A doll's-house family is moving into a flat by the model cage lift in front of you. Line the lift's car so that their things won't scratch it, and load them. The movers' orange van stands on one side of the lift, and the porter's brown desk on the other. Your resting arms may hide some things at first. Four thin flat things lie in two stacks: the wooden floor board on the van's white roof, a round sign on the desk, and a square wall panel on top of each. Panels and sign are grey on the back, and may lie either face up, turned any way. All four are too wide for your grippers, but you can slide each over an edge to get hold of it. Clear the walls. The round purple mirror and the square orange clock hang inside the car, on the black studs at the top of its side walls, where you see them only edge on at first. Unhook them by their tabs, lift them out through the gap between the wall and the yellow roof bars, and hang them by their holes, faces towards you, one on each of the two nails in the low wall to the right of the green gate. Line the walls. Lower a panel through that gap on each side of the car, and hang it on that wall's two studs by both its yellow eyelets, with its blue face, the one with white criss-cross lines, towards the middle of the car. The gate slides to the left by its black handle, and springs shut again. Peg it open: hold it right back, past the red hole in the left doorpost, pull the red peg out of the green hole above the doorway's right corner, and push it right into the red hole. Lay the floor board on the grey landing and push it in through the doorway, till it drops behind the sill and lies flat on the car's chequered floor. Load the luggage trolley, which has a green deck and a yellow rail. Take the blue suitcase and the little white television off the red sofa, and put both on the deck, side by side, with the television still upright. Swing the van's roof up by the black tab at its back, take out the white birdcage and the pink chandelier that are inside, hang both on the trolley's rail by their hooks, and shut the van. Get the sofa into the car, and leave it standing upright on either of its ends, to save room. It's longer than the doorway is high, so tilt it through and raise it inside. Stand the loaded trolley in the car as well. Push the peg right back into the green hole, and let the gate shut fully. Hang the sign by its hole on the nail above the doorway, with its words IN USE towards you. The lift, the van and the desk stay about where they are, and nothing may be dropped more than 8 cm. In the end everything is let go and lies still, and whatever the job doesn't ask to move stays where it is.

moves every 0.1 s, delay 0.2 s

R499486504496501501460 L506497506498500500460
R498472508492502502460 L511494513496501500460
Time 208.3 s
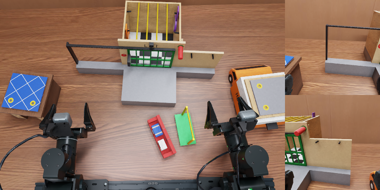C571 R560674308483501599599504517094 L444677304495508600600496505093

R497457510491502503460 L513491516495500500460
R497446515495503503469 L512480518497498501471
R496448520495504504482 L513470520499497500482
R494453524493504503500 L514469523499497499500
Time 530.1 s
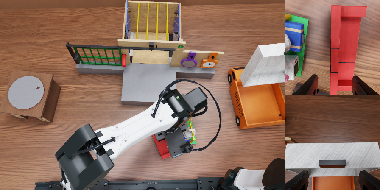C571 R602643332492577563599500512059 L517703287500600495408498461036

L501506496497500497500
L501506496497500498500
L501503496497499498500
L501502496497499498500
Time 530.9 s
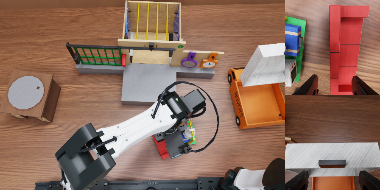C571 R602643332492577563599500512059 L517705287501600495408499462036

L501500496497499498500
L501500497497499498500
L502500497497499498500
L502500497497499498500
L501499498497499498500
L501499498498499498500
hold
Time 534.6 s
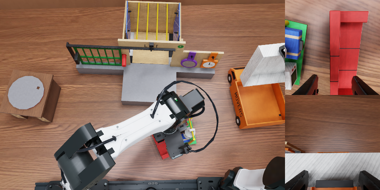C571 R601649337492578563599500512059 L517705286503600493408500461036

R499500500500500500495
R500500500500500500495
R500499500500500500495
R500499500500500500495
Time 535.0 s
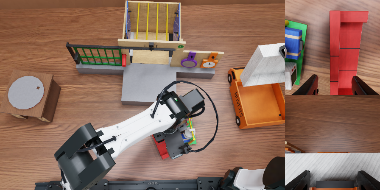C571 R601649337492578563599500512055 L517705286503600493408500461036

R500499500501500500495
R500498500501500500495
R499499499500500500495
R499498499500500500495
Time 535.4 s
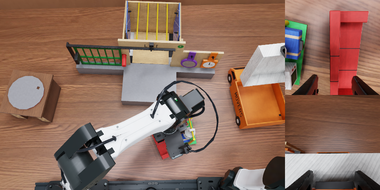C571 R601649337492578563599500512048 L517705286503600493408500461036

R499498499500500500495
R500498499500500500495
R500498499501500500495
R500497499501500500495
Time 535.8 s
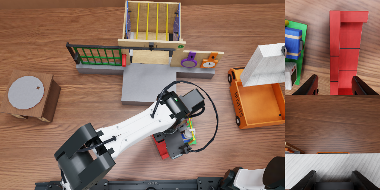C571 R601650337492578563599500512041 L517705286503600493408500461036

R499498499500500500495
R499497499500500500495
R500497498501500500495
R500497499501500500495
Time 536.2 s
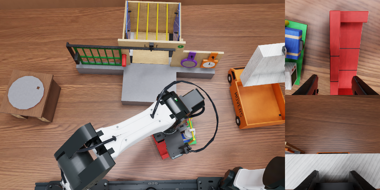C571 R601650338492578562599500512036 L517705286503600493408500461036

R501499485500500500509
R503500472
R503503463498500500500
R502504460
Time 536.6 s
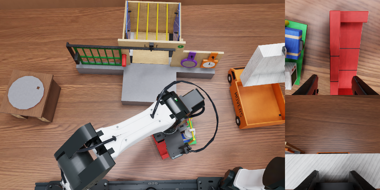C571 R601650337492578563599500512036 L517705286503600493408500461036

R502507460499498499500
R502508459499498499500
R502511461498498499500
R502512464499497498500
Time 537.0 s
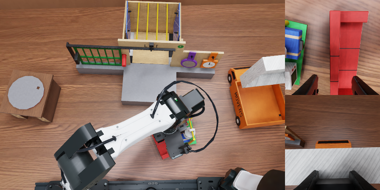C571 R603652325493579561599501511036 L517705286503600493408500461036

R502514466499497498500
R501515467499497498500
R501517469499497498500
R501518470500497498500
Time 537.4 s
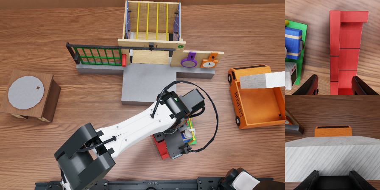C571 R604658314493581559599501510036 L517705286503600493408500461036

R501520471500497498500
R501521473500497498500
R500521476501497498500
R500521478501498498500
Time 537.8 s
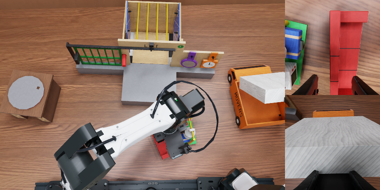C571 R605667304492583556599502511036 L517705286503600493408500461036

R500521481502498497500
R500522483501498497500
R500524484501498498500
R500527485500498498500
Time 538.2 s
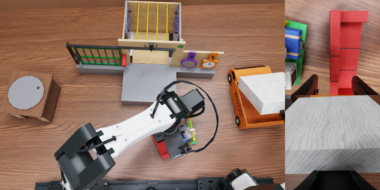C571 R606676298492584554599502511036 L517705286503600493408500461036

R500529487500498497500
R500530489500498497500
R500529491499498497500
R500527492
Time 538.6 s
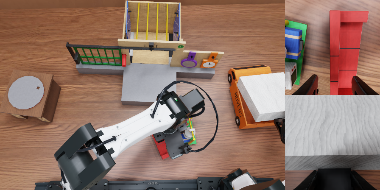C571 R606687294492584554599502511036 L517705286503600493408500461036

R500517493
R500515494
R500516495
R500513495
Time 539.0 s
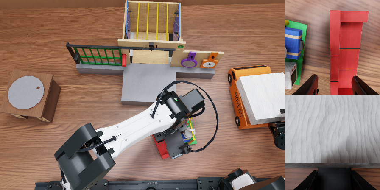C571 R606695293493584554599500512036 L517705286503600493408500461036

R500512496498500500500
R500512496
R499513496
R500509495
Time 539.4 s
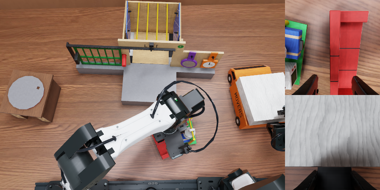C571 R606699293493584554599500512036 L517705286503600493408500461036

R500509495
R500510496
R500512496497500500500
R500511496496500500500
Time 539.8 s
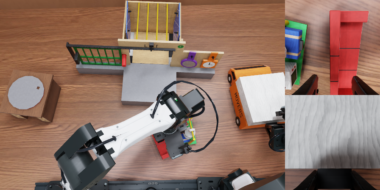C571 R606702293493584554599500512036 L517705286503600493408500461036

R500508496497500500500
R500506496
R500504495
R500504495
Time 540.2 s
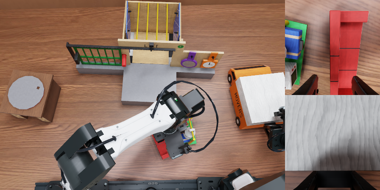C571 R606704293493584553599500513036 L517705286503600493408500461036

R500504495
R500504495
R500504496
R500504496
R500504496
R499504496
R499504497
R499501498498500500520 L499504502
R500498499498500500520 L498508504499499500500
R501495502500500500510 L498513503
R501494504 L498516500
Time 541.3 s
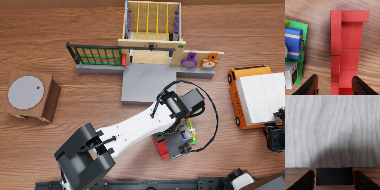C571 R606705293494585552599500512046 L517705286503600493408500461036

R501481499 L498519497
R501470493 L498520496498501502500
R505455493505498497505 L499521496497501502500
R509445496508496494500 L499523495497501503500
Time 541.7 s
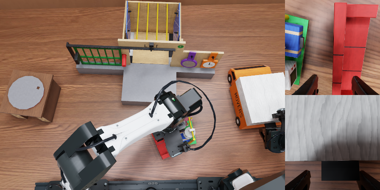C571 R605706291492587549599503512055 L517708288505600494408502460036

R505441503510491495500 L498520495497501503500
R500440508513487495500 L497518494496501504500
R497441511514486496500 L497514495497501504500
R493443513516486496500 L498513495497501503500
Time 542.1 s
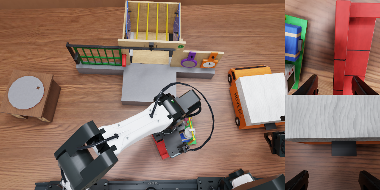C571 R603693286487588547599508513059 L517711288506600495409504460036

R491444514517486497500 L498513495497501503500
R489445514517486497500 L498513495497501503500
R487447521518485497500 L499513496497501503500
R484450527520484498500 L499513496497501503500
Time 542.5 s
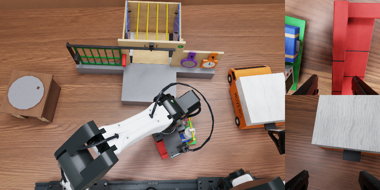C571 R599679286478583551596509526059 L517711288506600495408503460036

R485458526518486499500 L499511496497501503500
R480463530518485500500 L499508496498501502500
R476466534519484501500 L499508496498501502500
R479470530517487502500 L499508496498501502500
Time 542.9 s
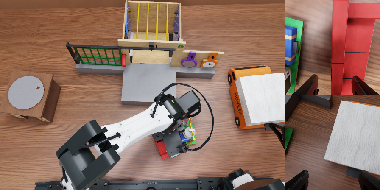C571 R595669291470577557591506540059 L517712288505600494408502460036

R477470530516488504500 L500508496498501502500
R473468532517486505500 L500508497
R476470528515488505500 L499508497
R473469526515489507500 L499508497
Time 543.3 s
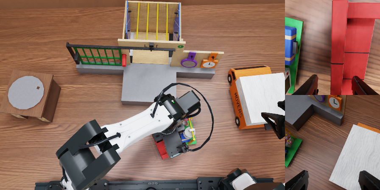C571 R587665299459570558584504555059 L517712288505600494408502460036

R468468526515488508500 L500508497
R471469522513489507500 L500508496
R468468519512489509500 L500508496
R465467519513487510500 L500508497
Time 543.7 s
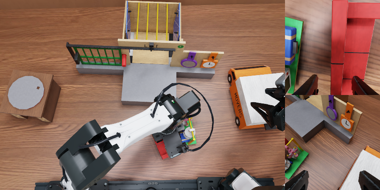C571 R579662305448563558576502566059 L517712288505600494408502460036

R469469516512489509500 L499508497
R468468513511488510500 L499508497
R468468511510488510500 L500508496498501502500
R468468511511488510500 L500508496
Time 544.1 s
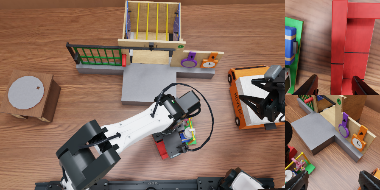C571 R570658310437556554566502575059 L517712288505600494408502460036

R478472508509492508500 L499508497
R480473505508494508500 L499508497
R481474504508494508500 L499508497
R481474504507493508500 L500508496
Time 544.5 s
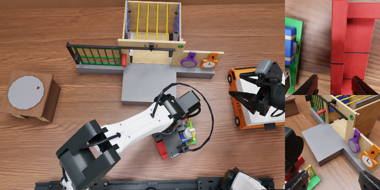C571 R561654313427549548556502583059 L517712288505600494408502460036

R483476502507494507500 L500508496498501502500
R485476503507495506500 L500508497498501502500
R486477502506495506500 L499508497
R486477501506495506500 L499508497
